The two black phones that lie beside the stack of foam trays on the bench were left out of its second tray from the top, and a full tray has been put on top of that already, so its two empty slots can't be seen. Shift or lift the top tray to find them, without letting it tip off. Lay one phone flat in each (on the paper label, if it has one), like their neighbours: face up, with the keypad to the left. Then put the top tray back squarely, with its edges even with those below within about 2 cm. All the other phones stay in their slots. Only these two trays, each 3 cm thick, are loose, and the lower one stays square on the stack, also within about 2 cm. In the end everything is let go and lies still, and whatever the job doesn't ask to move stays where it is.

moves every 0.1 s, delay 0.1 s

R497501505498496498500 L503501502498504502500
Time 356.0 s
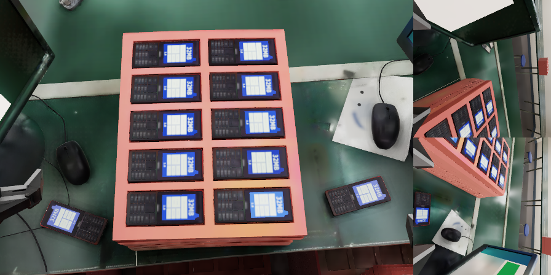C571 R585660284471558577594501535107e590629160 L424658297519556581598499478106e438654184

R494502509497491495500 L506502505496509505500
R489500519495483491500e562500536 L511503510493516509500
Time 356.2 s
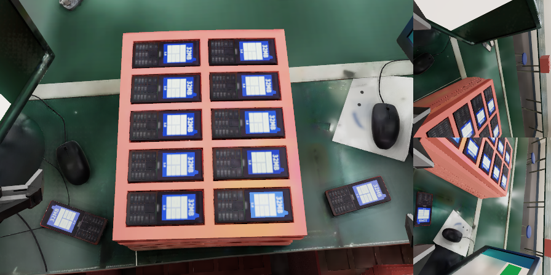C571 R584660285470560574592499538107e594629163 L424658297521558579597501474106e434654185

R486503524492478488500e578498557 L515504513491522512500
R485501530492475485500 L516504515490525515500
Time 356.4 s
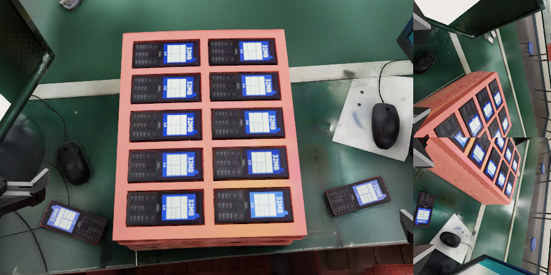C571 R581661290464568564584494554107e610629175 L428660300529566569590506457106e421650190

R482501532491473485500 L516504516490526516500
R483500533491472484500 L517504517490527516500
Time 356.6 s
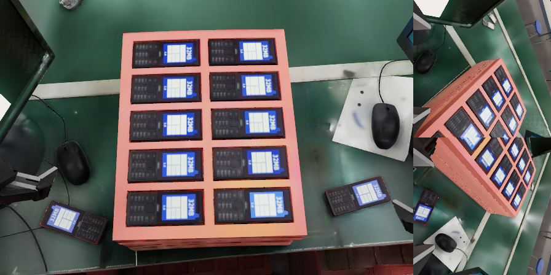C571 R578662294461574555575491565107e621627187 L431661302532573561583509445106e411645196

R484501533491473484500 L516503517489527516500
R485502532491474484500 L514502518489526516500
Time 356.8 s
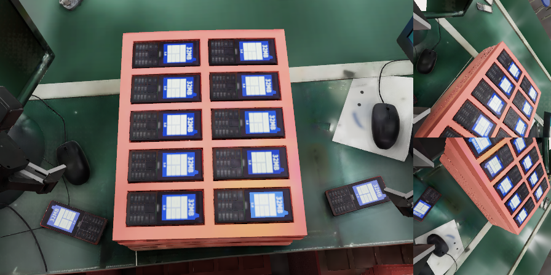C571 R574663300460582541559489580107e632620207 L435662305536581547569511428106e400637206

R486500527493478487500 L513501519491526516500
R496498522496485490500 L507498514496515510500
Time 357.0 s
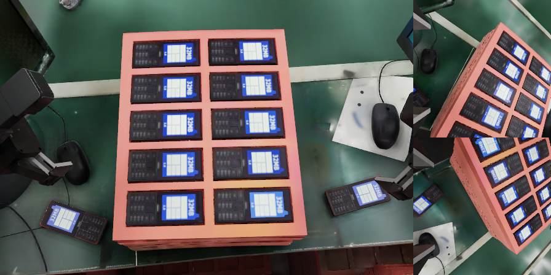C571 R570664305462588528542490590107e637610225 L439664307535588532552511415106e394629217

R495499521496485491500 L506498514495515510500
R494498518496487492500 L506500508495511506500
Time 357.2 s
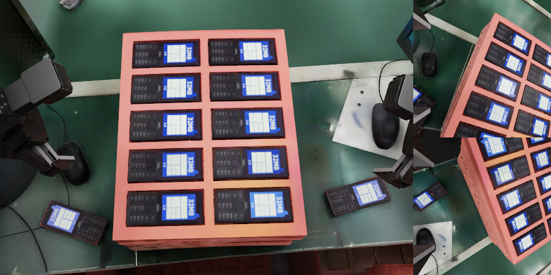C571 R569665309466592520531491594107e637605235 L440664310532592524541510409106e392624224

R487498523495483491500 L508498514496514509500
R486500525494481489500 L511501512493519511500
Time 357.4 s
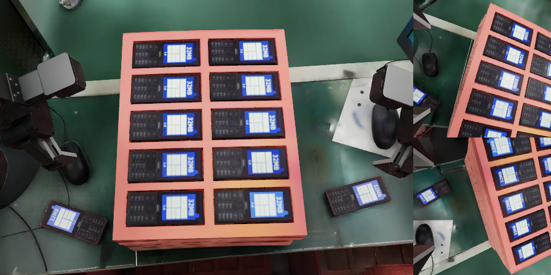C571 R568665312470595513520493598107e634606243 L442664311529594518532508406106e392621230

R485500525494481490500 L513501515493519511500
R489499519496486493500 L509499513496513508500
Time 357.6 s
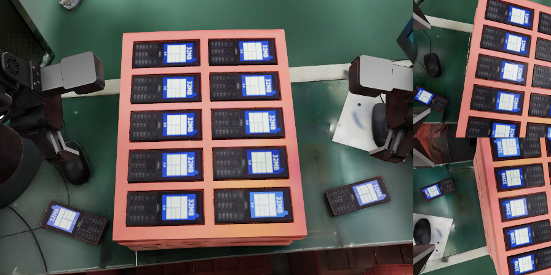C571 R565666316477597504506497600107e629608251 L444666313523597508518504402106e394618237

R493499515498491495500 L508499509497509505500
R496500507499496497500 L503499505498505502500e502490511
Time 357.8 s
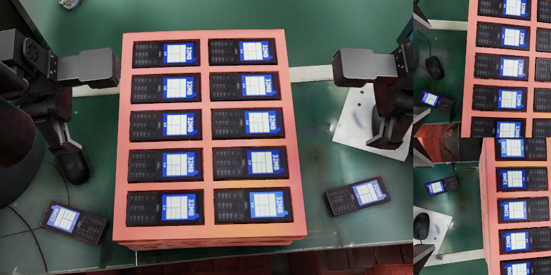C571 R564666320481598500496499600107e626608256 L446666315519598503509501400106e396617242

R498500503 L501499503e499492505
R500500500 L498498502
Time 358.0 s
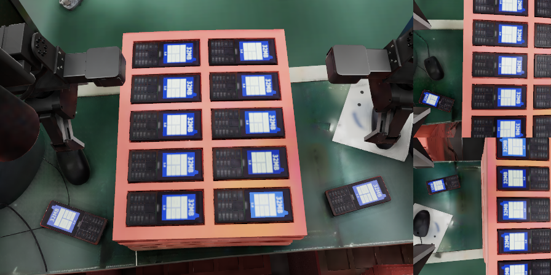C571 R563665321483599499494500600107e625608258 L446666316518598501506500400106e397616244

hold
hold
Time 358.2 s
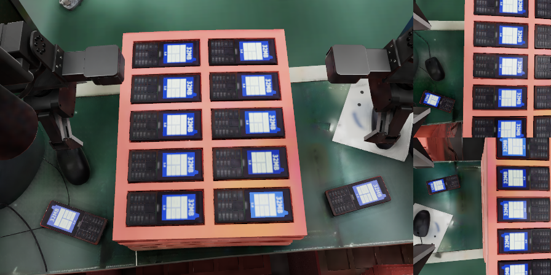C571 R563665321483599499494500600107e625608258 L446665316518598501506500400106e396615244

hold
R508505501 L501511501
R516510502 L502522502
R532522504 L505536501
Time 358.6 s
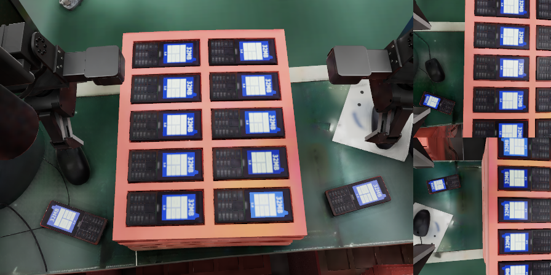C571 R564667321483599499494500600107e625608257 L446668317518598502506501400106e397616244

R542531505 L506543501
R538541503 L508545500
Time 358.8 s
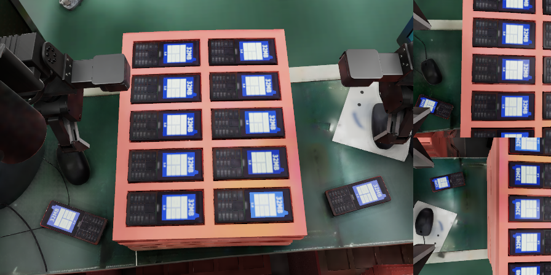C571 R571671323482598500493499600107e627608255 L447675318518598502506501400106e398618244

R527546501 L508543500499501500500
R514546499 L513530499
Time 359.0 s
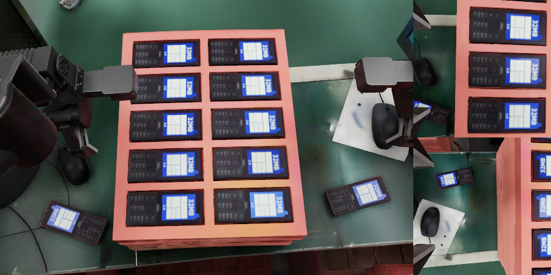C571 R578680324483599500494499600107e628609252 L448684319518598502506501400106e401622244

R506545498 L518518499
R501535497 L522507500
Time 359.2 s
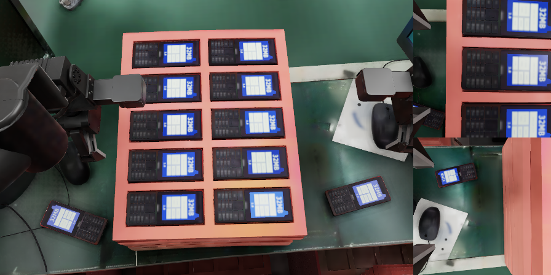C571 R581689325483599500494499600107e627612252 L451689319517598501505500400106e403624245

R501525497 L523502500
R500512499 L531500500
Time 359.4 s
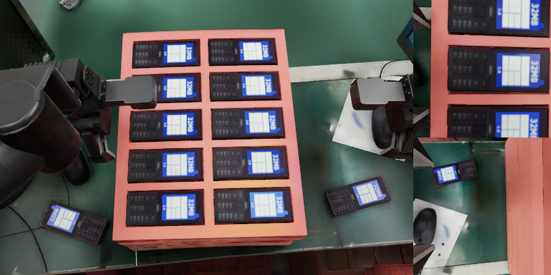C571 R581695324483599500494499600107e626614252 L454690319517599501506500400106e406626247

R499505499 L541499499
L550499497
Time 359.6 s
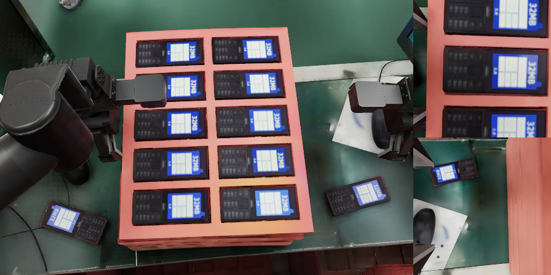C571 R581697324483599499494500600107e625615252 L461691320516599502507501400107e410627250

L551499497
L552500496499503499500
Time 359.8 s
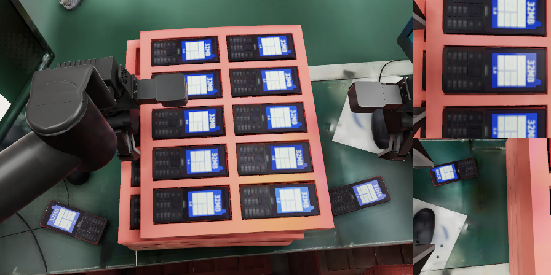C571 R581697324483599499494500600107e625615252 L468690320516599502507501400107e413628252

L551499496
L549499496
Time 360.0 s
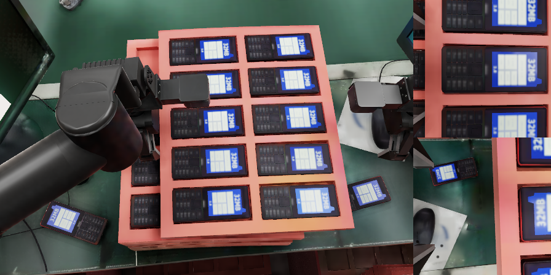C571 R581697324483599499494500600107e625615252 L476691320516599502507501400107e419629255

L546499496
L536499496
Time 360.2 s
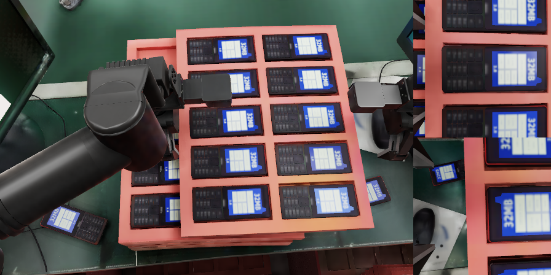C571 R581697324483599499494500600107e625615252 L485691321516599502507501400107e425630258

L528499496
L522499497
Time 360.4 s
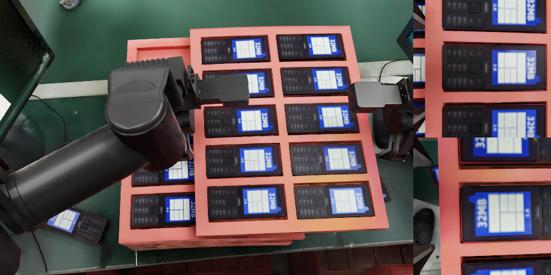C571 R581697324483599499494500600107e625615252 L490690321516599501506500400107e429630260

L521499497
L515499497
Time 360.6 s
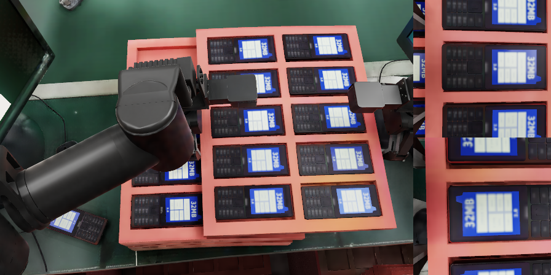C571 R581697324483599499494500600107e625615252 L494691321516599501506500400107e432630261

L509499497
L501500497
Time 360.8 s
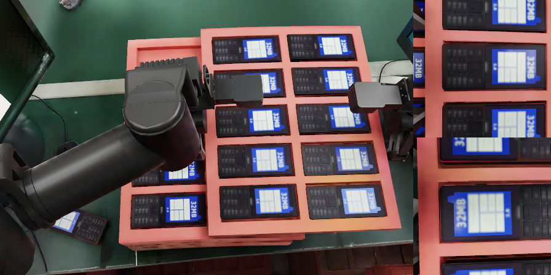C571 R581697324483599499494500600107e625615252 L495690321516599501506500400107e433630261

L496500497
L496500498
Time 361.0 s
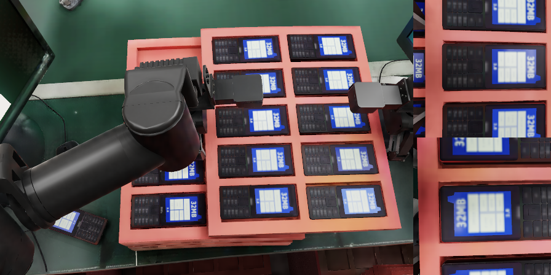C571 R581697324483599499494500600107e625615252 L495690320517599501505501400107e433631261

L498501499
hold
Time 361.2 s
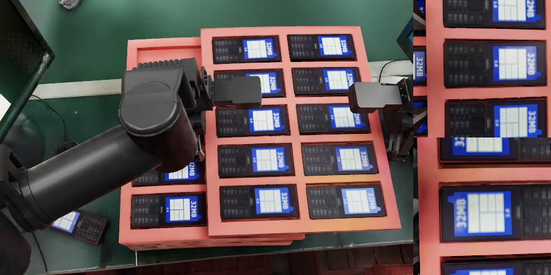C571 R581697324483599499494500600107e625615252 L495690320517599501504500400107e432631261

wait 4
L489499499
L480498499
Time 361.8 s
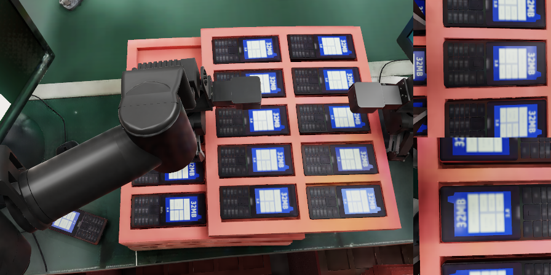C571 R581697324483599499494500600107e625615252 L494690320517598501504500400106e431631261

L474483497500507500500
L472468494500515500500
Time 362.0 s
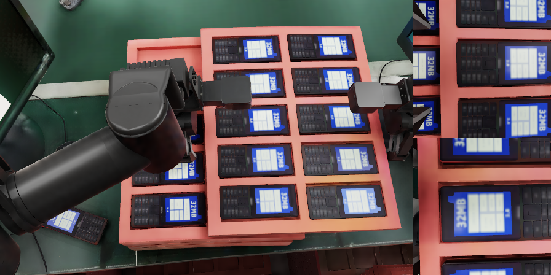C571 R581697324483599499494500600107e625615252 L490689319517598500502499400106e427630260

L466463493503522500500
L461467490504526501500
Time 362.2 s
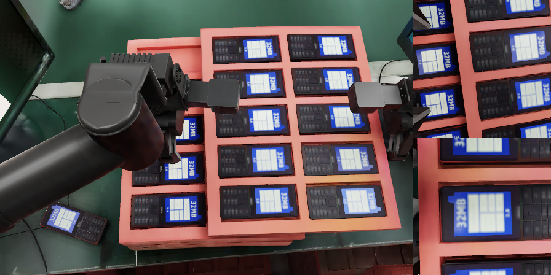C571 R581697324483599499494500600107e625615252 L484682316518598497488499401106e419626258

L463481488506528502500
L468490488508530502500
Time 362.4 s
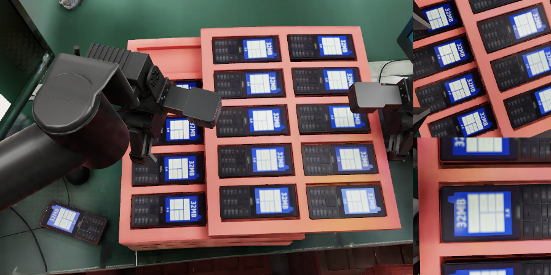C571 R581697324483599499494500600107e625615252 L477677313516599497467502405106e410621255

L469497485507531502494
L468499484507531503494
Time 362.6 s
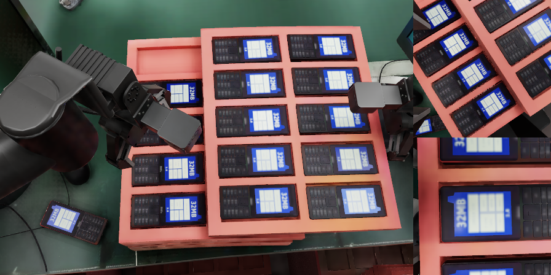C571 R581697324483599499494500600107e625615252 L472675310515599498446507416106e403618251

L467500483507531503493
L468500483508531502500
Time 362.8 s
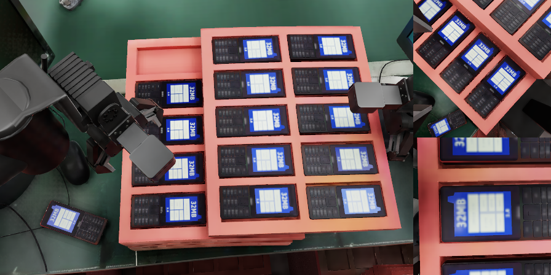C571 R581697324483599499494500600107e625615252 L466675306513599500427509432101e398614246

L467500484508530503495
L467501484507531503500
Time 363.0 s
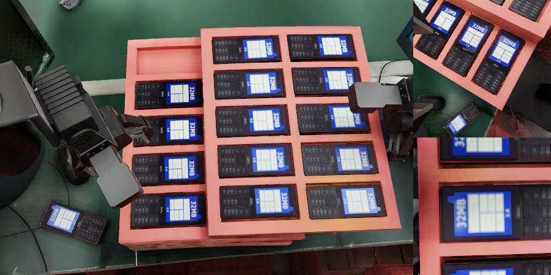C571 R581697324483599499494500600107e625615252 L460675302512599503413512452098e393611243

L469500484507531502495
L467500485507530503500
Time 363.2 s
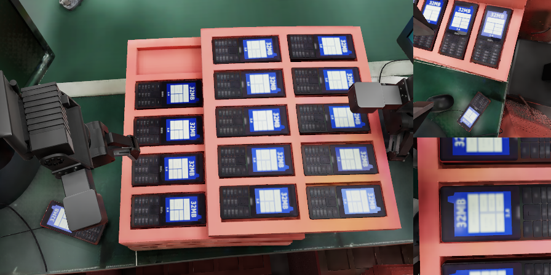C571 R581697324483599499494500600107e625615252 L454676298511599505404512475095e390607239

L468500484507531503500
L469500484507531502500
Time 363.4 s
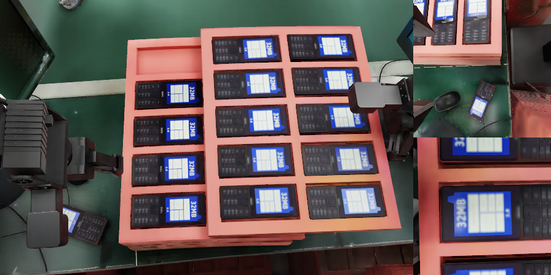C571 R581697324483599499494500600107e625615252 L446676293511599508401511505093e387604236

L472502486507530502495
L475503487507530503495
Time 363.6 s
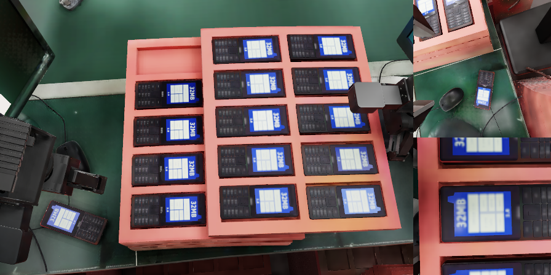C571 R581697324483599499494500600107e625615252 L442677291512599510403509523092e386602234

L479506487507531502494
L482509487507532502500
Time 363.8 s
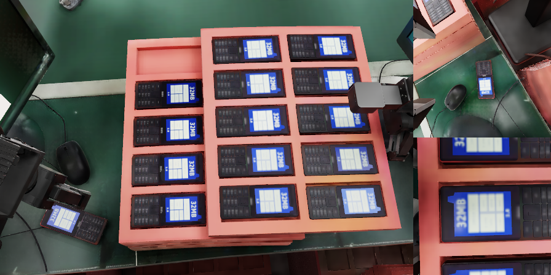C571 R581697324483599499494500600107e625615252 L436678288513598514414504550088e384600230

L484514486503532505500
L485518485500533508500
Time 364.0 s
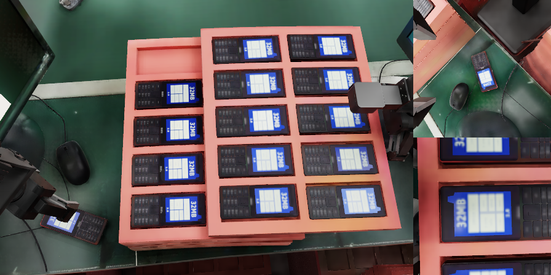C571 R581697324483599499494500600107e625615252 L433680287513598515423501563086e383599227

L489524486498534510500
L491528487497535512500
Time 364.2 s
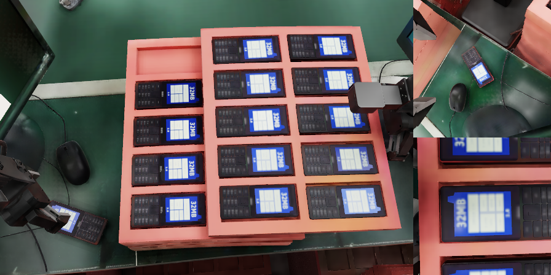C571 R581697324483599499494500600107e625615252 L430684284510599512438497578086e382599226

L496533490496537512500
L499538492495538513500
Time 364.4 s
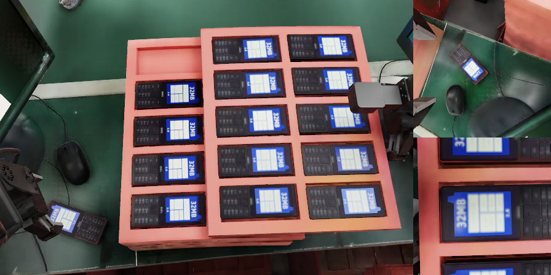C571 R581697324483599499494500600107e625615252 L428689283505599509456494590086e383600227

L500541493495538513500
L500540495496535513500
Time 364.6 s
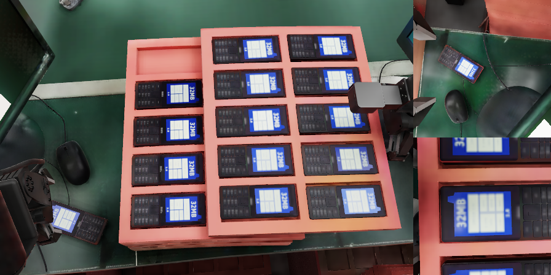C571 R581697324483599499494500600107e625615252 L428697282498600506482494598086e384601231

L499533496497527511500
L500528498497523509500
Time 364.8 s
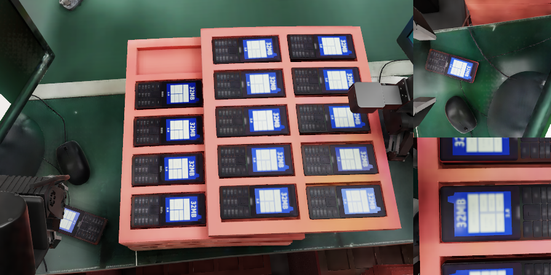C571 R581697324483599499494500600107e625615252 L428705281491599504506496600086e387601236

L498517503499518507500
L498510505500513505500
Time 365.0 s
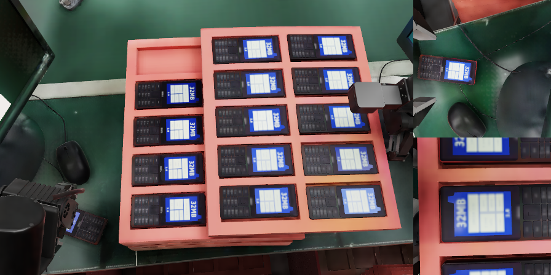C571 R581697324483599499494500600107e625615252 L428710280486599504521499598086e390600243

L499505503500506503500
L500501502
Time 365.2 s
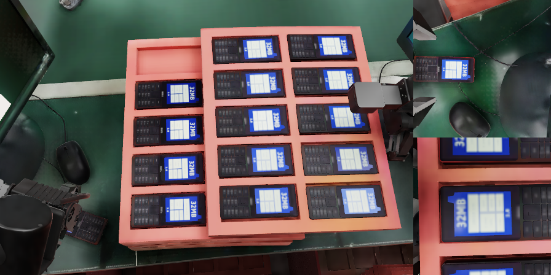C571 R581697324483599499494500600107e625615252 L428712281484599505528500596086e392598247

hold
hold
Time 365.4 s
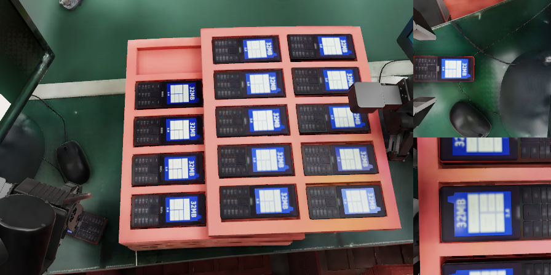C571 R581697324483599499494500600107e625615252 L428712281483598505529500596086e392598248

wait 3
L499511500500500500495
L499522500500500500495
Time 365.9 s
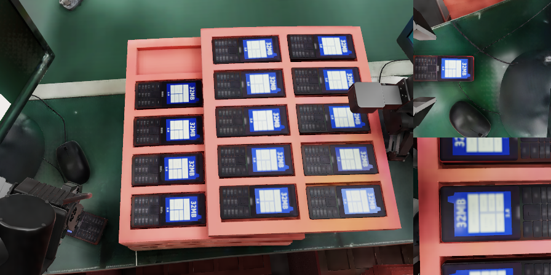C571 R581697324483599499494500600107e625615252 L428713282483598505529500596086e393599248

L500530497499500500494
L501532497e517511516
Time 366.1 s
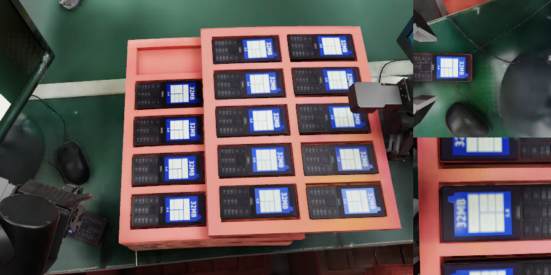C571 R581697324483599499494500600107e625615252 L427718282483598506529499596082e394601250

L501528497e517507517
L500520500
